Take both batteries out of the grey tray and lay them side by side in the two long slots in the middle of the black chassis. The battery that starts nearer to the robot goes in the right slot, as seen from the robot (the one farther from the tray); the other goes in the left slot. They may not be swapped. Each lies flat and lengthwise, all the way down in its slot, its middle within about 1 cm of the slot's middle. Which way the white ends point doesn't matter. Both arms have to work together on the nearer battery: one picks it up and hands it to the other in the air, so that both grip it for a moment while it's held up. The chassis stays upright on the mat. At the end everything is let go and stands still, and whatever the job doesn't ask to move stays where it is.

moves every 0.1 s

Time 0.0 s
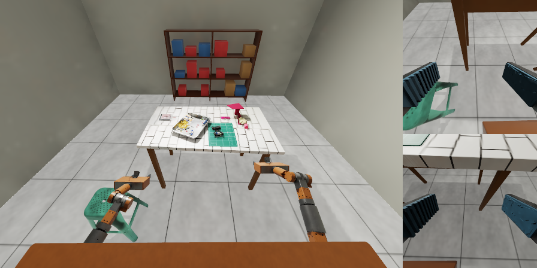C542 R605686391500567574600500500088e609650258 L409698376500565576600502499088e403653240 E500541

L502500500e501500501 B500500504
R500504498 L508502500498500499500e504500504
R500504498 L515504500495500498500e507500509
R500502498 L523503500493500497500e510500514
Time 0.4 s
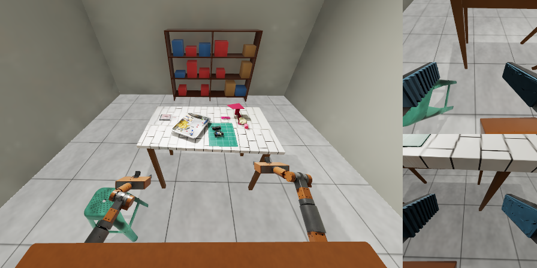C542 R605686392500567575600500500088e609650258 L411699376500568574600500500088e404653242 E500541

R500502498 L530502500491500496500e514500518
R501502498 L536500500490500496500e517499522
R500502499 L542497499489501495500e519498524
L547494496488502495500e520497527
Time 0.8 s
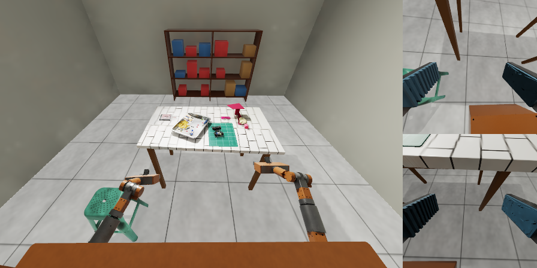C542 R605686392500567575600500500088e609650258 L427699375506580560600492501088e411653252 E500541

L549490494487502496500e522495529
L551486491486503497500e524493531
L552481488486504497500e525491532
L551476486486505498500e525489532
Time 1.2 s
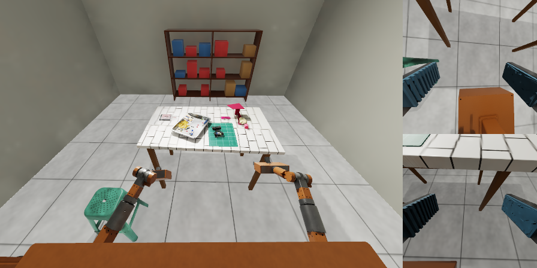C542 R605686391500567575600500500088e609650258 L448694369512590541599487500088e421650265 E500541

L547472483486505500500e525487532
L544468481487506501500e525485531
L539466479488507502500e525484529
L533464478489507504500e524483528
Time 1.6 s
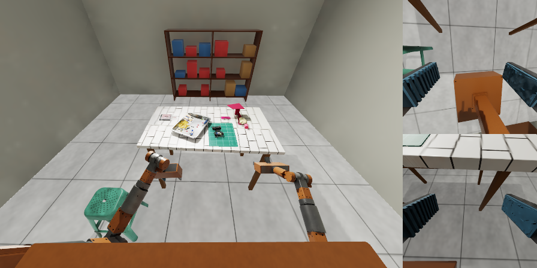C542 R605686391500567575600500500088e609650258 L465682360513597521599488495088e431644278 E500541

L527463477490507505500e523482526
L522463478491507505500e522482524
L517465480492506506500e520482521
L513468482494505506500e517483518
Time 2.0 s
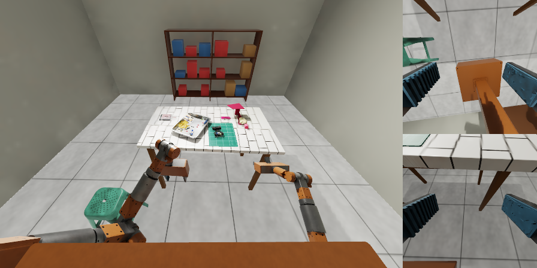C542 R605686391500567575600500500088e609650258 L473667350506600506599495488088e439637287 E500541

L509472484495505506500e515486515
L505477487496505505500e512488512
L504483491497503503500e509491508
L502490495499502502500e505495504
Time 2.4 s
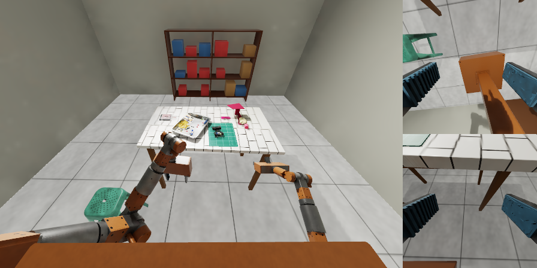C542 R605686391500567575600500500088e609650258 L475659345501600500599499484088e443632292 E500541

L501496498e502498502
hold
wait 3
R498499499e499500501
R491499498497499502500e496500503
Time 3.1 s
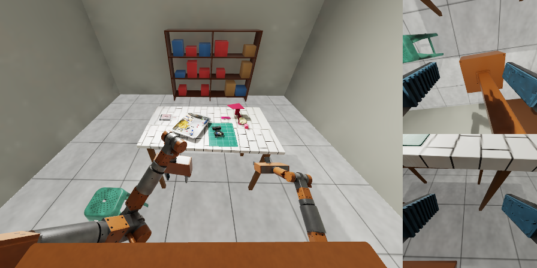C542 R604687391499568573600500500088e608650259 L475659345500600500599500483088e444632292 E500541

R481498496495498505500e492499508
R470494494493498506500e487499510
R463492490491497507500e483498513
R456487488490496509500e480497516
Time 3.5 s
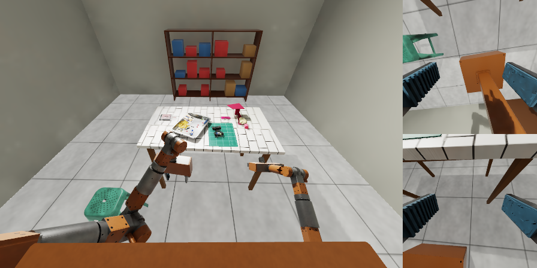C542 R594686387492575566600508503088e604650262 L475659345500600500599500483088e444632292 E500541

R451485484489494510500e478496517
R447480480488493510500e476495518
R447476475487493509500e475494519
R447473472487492509500e475493519
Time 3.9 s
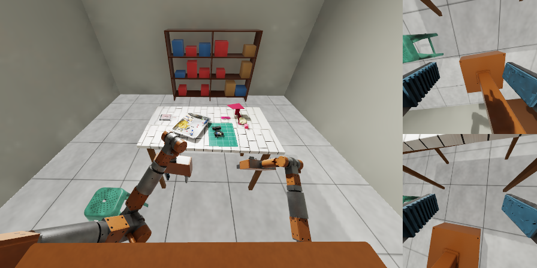C542 R572679378475584549597523509088e594648269 L475659345500600500599500483088e444632292 E500541

R450471469488491509500e475492518
R455470467488491508500e476492516
R460470466489491506500e477491516
R466471468490491505500e479491514
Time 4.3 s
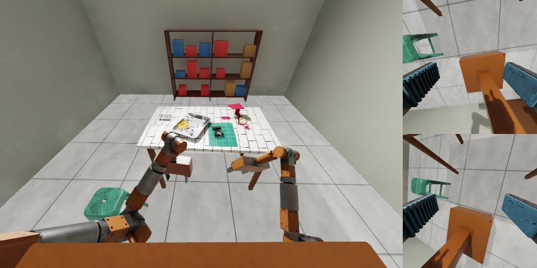C542 R551666361459588525591538517088e584644277 L475659345500600500599500483088e444632292 E500541

R472474470492491504500e482492512
R479478475494493503500e485493509
R485483481495495502500e489495507
R492490489497497502500e494496505
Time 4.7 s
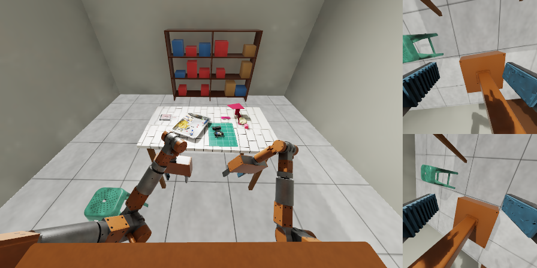C542 R543657351453588513587543522088e578642280 L475659345500600500599500483088e444632292 E500541

R497496497e497499502
hold
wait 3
B505499500
B510499500
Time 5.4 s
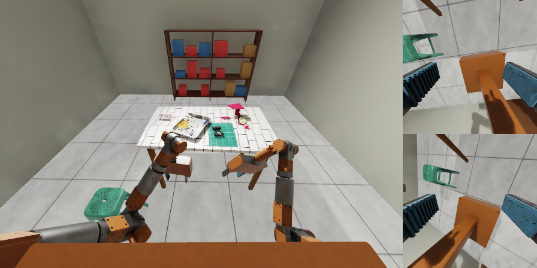C542 R543657351453587512587544522088e578641281 L475659345500600500599500483088e444632292 E500541

B515499500
B518498500
B519498500
B519498500
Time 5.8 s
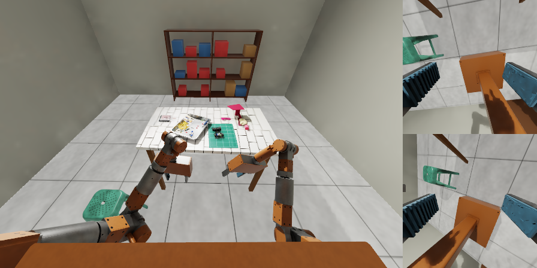C540 R538655351453587513587544522088e572640281 L470657345500600500599500483088e438631293 E500541

B519498500
B519498500
B518498500
B518497500
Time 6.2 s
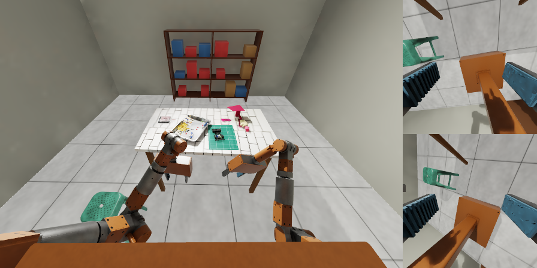C541 R539659348453587513587544522088e574644278 L472661343500600500599500483088e440634290 E500541

B518497500
B519497500
B519498500
B519498500
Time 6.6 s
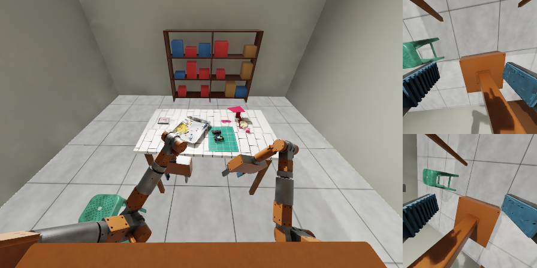C541 R537659351453587512587544523088e572643281 L470661345500600500599500484088e438634291 E500541

B519498500
B519498500
B519498500
B519498500
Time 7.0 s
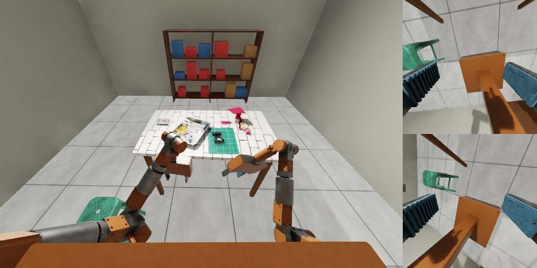C542 R537659348453587512587544522088e572643278 L469661342500600500599500484088e438634289 E500541

B519498500
B519497500
B519497500
B519497500
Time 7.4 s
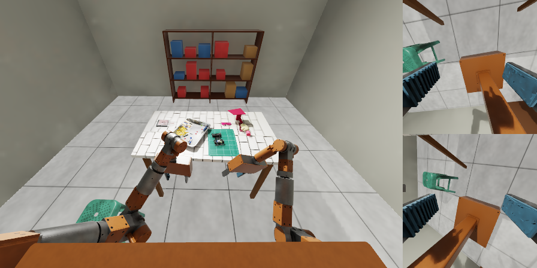C542 R537663347453587512587544522088e572648278 L470665341500600500599500484088e438638288 E500541

B519498500
B518498500
B518498500
B518498500
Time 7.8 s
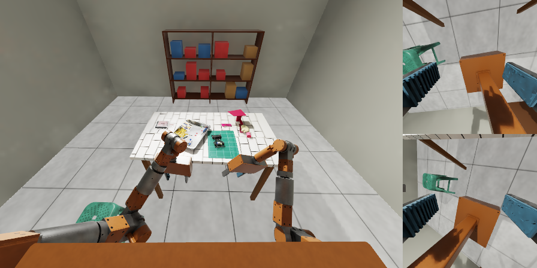C541 R542658351453587512587544523088e577643281 L474660345500600500599500484088e443633292 E500541

B519498500
B519498500
B519498500
B519497500
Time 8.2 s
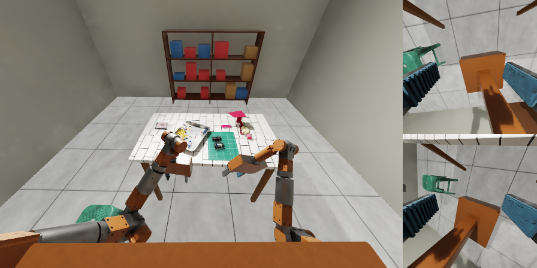C542 R532662350453587512587544522088e567646280 L464664344500600500599500483088e433637291 E500541

B519497500
B519497500
B519498500
B519498500
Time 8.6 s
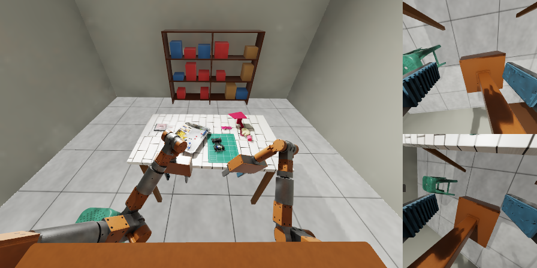C542 R538658349453587513587544522088e572643279 L470660344500600500599500483088e438633291 E500541

B519498500
B519498500
B518498500
B518498500
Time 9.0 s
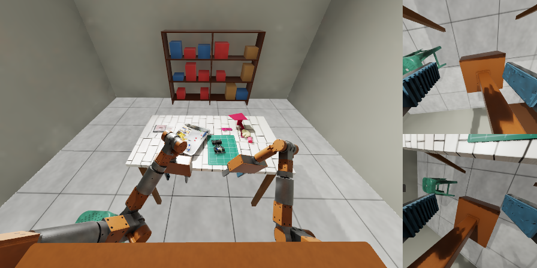C541 R540660353453587512587544522088e575645284 L472662347500600500599500484088e441636294 E500541

B518498500
B519498500
B519497500
B519497500
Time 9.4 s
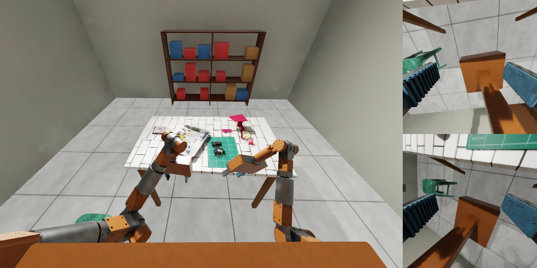C541 R538655351453587513587544522088e573640281 L471657345500600500599500483088e439631293 E500541

B519497500
B519498500
B519498500
B519498500
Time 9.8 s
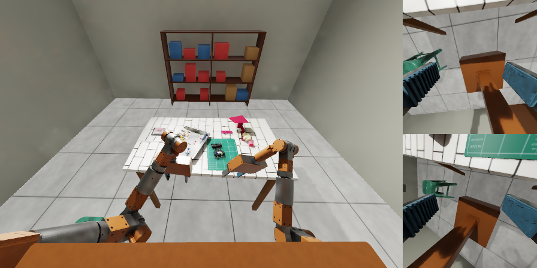C541 R535663348452587512587544523088e570647279 L467665342500600500599500484088e436638289 E500541

B519498500
B519498500
B519498500
B518498500
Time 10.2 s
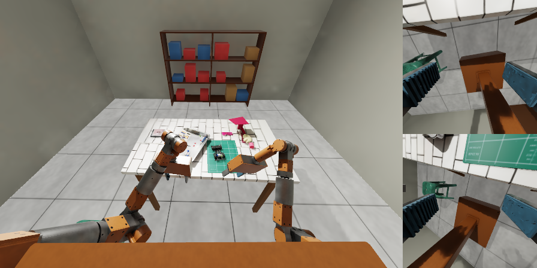C541 R538658349453587512587544523088e574643279 L471660342500600500599500484088e439634289 E500541

B518497500
B518497500
B519497500
B519498500
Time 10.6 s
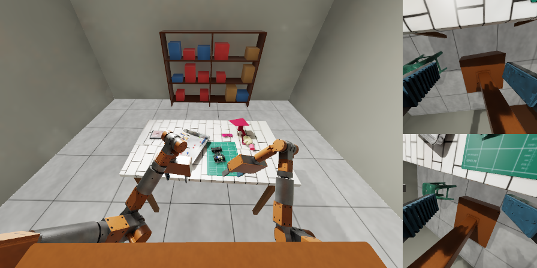C541 R537657349453587512587544522088e572642279 L470659343500600500599500483088e438632290 E500541

B519498500
B519498500
B519498500
B519498500
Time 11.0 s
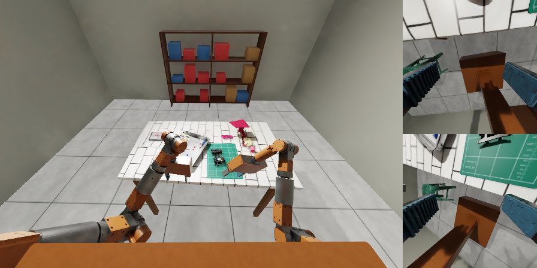C542 R539657349452587512587544523088e574642279 L471659342500600500599500485088e440633289 E500541

B519498500
B519498500
B519497500
B519497500
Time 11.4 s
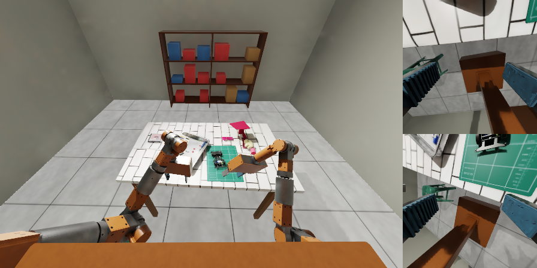C542 R540655349452587512587544523088e575640279 L472657342500600500599500485088e441631289 E500541

B519497500
B518498500
B518498500
B518498500
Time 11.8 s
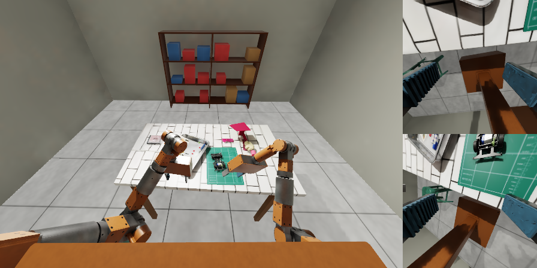C541 R536658354452587512587544523088e572643285 L469660348500600500599500484088e438633295 E500541

B519498500
B519498500
B519498500
B519498500
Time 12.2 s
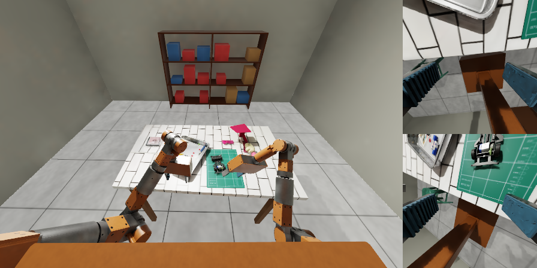C541 R541656354453587512587544522088e576641284 L473658348500600500599500484088e442632295 E500541

B519497500
B519497500
B519497500
B519498500
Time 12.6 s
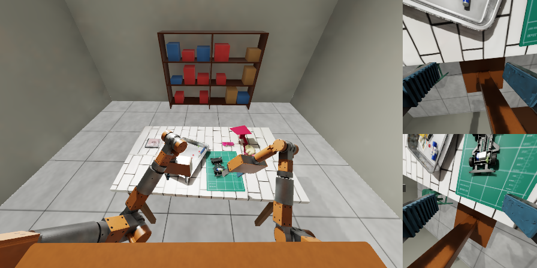C541 R536659352453587512587544523088e572644282 L469661346500600500599500484088e438635293 E500541

B519498500
B518498500
B518498500
B518498500
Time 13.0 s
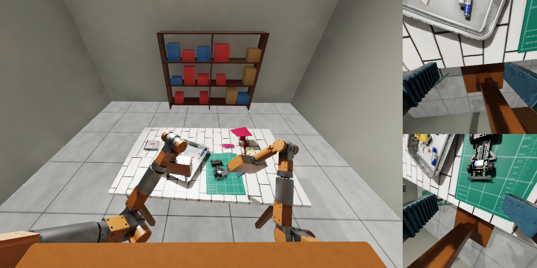C541 R537659349453587512587544522088e572644279 L469661343500600500599500483088e438635290 E500541

B519498500
B519498500
B519498500
B519497500
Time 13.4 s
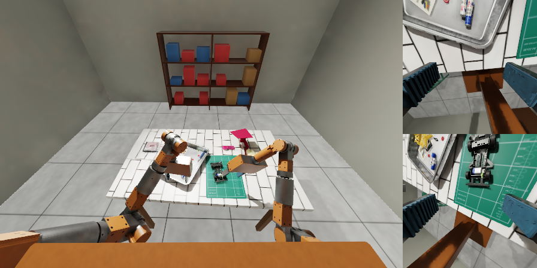C542 R537659348453587513587544522088e571644278 L469661342500600500599500483088e437635289 E500541

B519497500
B519497500
B519498500
B519498500
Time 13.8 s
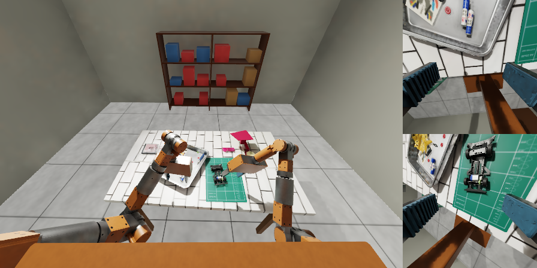C542 R534662351452587512587544523088e570647282 L467664345500600500599500485088e436637291 E500541

B519498500
B518498500
B518498500
B518498500
